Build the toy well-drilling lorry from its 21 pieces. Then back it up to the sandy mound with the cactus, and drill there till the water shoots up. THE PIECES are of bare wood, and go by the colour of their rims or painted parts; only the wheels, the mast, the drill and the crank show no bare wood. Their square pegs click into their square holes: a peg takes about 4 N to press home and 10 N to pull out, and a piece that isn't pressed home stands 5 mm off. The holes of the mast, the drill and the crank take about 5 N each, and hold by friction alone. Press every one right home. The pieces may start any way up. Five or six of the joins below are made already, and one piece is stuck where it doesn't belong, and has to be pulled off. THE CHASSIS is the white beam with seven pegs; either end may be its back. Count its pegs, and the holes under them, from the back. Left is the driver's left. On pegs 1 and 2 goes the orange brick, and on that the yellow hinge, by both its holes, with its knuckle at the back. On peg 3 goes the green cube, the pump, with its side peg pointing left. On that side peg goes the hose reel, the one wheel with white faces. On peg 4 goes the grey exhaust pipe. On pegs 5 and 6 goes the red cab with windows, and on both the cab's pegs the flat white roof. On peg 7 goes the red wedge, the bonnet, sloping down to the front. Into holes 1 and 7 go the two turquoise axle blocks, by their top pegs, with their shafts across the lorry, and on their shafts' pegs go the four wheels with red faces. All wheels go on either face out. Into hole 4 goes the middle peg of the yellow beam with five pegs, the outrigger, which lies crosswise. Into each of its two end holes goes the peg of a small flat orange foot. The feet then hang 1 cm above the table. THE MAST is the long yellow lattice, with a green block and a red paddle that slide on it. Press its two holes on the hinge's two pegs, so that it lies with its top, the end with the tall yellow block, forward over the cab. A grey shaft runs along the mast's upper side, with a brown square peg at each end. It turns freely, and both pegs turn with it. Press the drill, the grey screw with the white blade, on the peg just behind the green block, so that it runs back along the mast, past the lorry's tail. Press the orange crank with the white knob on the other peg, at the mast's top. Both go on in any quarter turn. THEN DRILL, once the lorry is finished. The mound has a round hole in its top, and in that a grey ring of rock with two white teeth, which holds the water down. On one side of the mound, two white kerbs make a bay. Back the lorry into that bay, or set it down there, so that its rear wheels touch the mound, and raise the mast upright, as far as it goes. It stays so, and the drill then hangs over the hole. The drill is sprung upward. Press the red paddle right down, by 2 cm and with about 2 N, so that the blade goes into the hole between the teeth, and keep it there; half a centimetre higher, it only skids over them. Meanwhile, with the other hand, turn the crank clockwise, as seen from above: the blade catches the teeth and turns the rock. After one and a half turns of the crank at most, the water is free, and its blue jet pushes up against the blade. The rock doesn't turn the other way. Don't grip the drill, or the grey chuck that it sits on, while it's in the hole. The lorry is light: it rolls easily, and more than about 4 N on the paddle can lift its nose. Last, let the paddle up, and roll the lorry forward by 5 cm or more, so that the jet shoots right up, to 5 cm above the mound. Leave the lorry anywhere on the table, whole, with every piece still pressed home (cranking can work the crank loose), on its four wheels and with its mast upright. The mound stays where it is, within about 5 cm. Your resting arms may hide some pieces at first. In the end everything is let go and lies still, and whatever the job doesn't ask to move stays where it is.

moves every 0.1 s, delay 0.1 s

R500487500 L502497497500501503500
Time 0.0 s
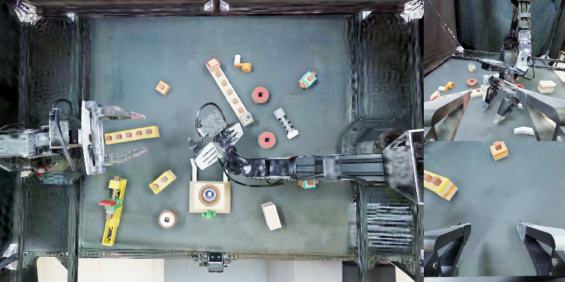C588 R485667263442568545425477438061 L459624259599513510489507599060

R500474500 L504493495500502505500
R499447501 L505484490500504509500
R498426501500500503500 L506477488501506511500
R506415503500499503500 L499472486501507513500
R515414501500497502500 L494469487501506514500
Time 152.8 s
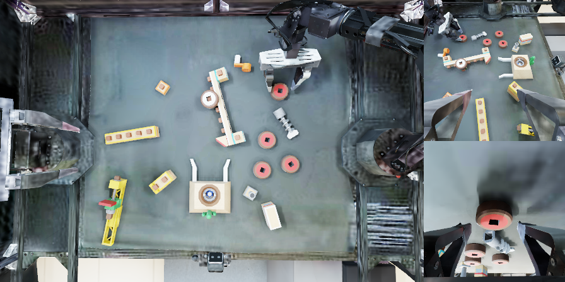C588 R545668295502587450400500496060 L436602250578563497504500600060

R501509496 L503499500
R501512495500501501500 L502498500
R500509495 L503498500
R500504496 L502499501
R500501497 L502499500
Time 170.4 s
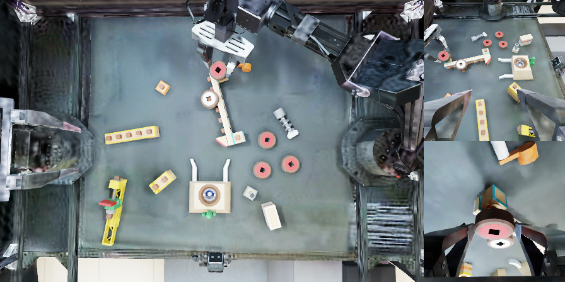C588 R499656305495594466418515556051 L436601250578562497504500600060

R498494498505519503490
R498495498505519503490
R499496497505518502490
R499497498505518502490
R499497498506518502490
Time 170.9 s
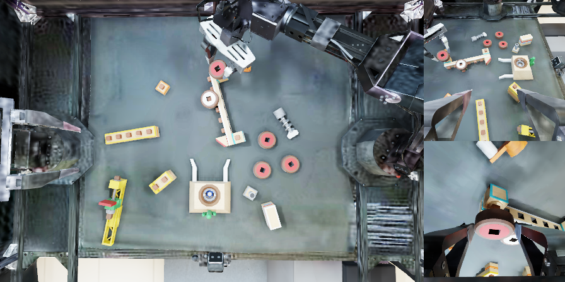C588 R499655305484596477438509578051 L436601250578562497504500600060

R499496499506519503490
R498497497505519503490
R499497498503512502490
R500499498502505500490
hold
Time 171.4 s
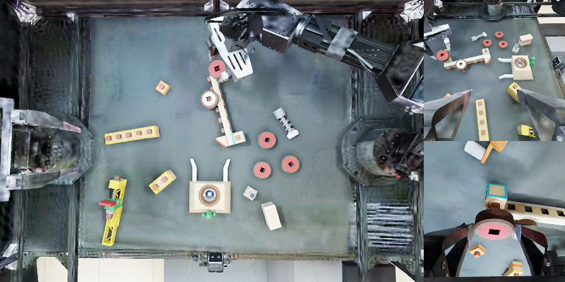C588 R498654305477597488460502591051 L436601250578562497504500600060

R500499498
R499500498
hold
R499500498
hold
R499498498
R499499498
R499499498
R499499498
R500499498
R500500498
hold
R499501498
R499504497
R500506497
R501506497
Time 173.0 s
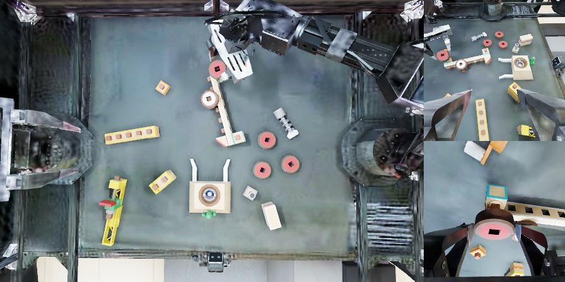C588 R498655305477597489460501592051 L436601250578562497504500600060

R500504498
R499502498
R499501499
R500502499
R500502499
R500502499
R501503499
R501503499
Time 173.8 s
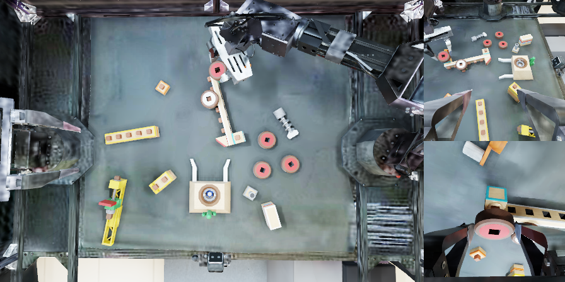C588 R499656304477597490460501592051 L436601250578562497504500600060

hold
R500502499
R500502499
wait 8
R501504500501499499490
R502507500
R502506501
R501506500
R502506501
R502507501
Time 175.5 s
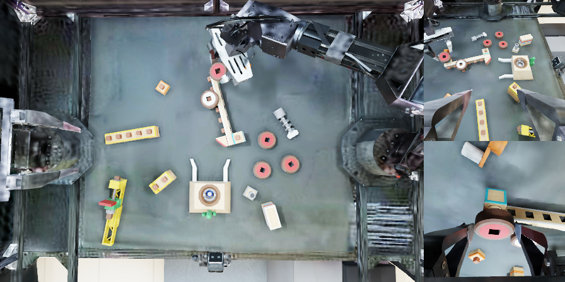C588 R499658304477597490460500592051 L436601250578562497504500600060

R502507501500500498490
R502506502
R504508502500500497490
R504509502500500497490
R503508501
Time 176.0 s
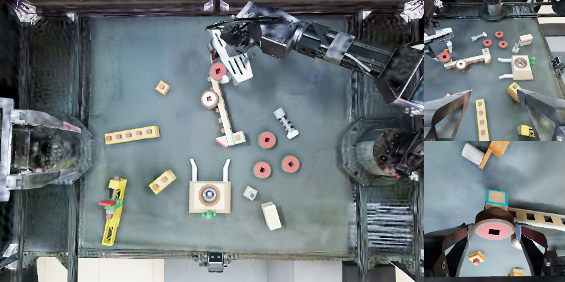C588 R499659304478597491460500591051 L436601250578562497504500600060

R502506502
R501505501
R502504502
R501504502
R501504501
R501504501
R501504501
R501504501
R501503501
R501502501
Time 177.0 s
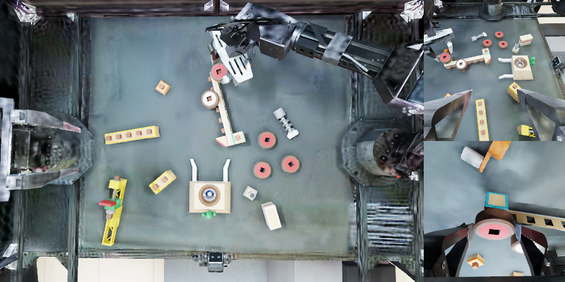C588 R500660305479597490459500591051 L436601250578562497504500600060

R501502501
R501502501
R501502502
R501502501
R501502501
R501502501
R501503500
R501502501
R503506502500501498490
R506509502501500497490
R508512503501500496490
R510515503500500495490
R511517503500500495490
R513520503500499494490
R515519503498500493490
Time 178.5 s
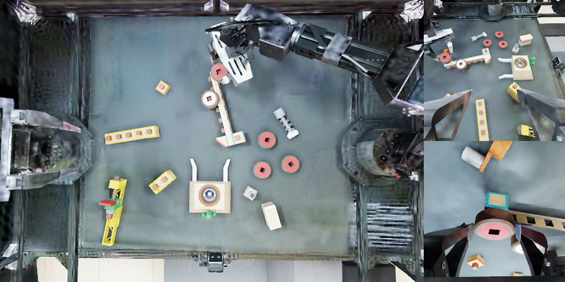C588 R500660305480598492459499591051 L436601250578562497504500600060

R517518504496501493490
R514519505498500495490
R511518506500500498490
R512519504500500495490
R514518499500501491490
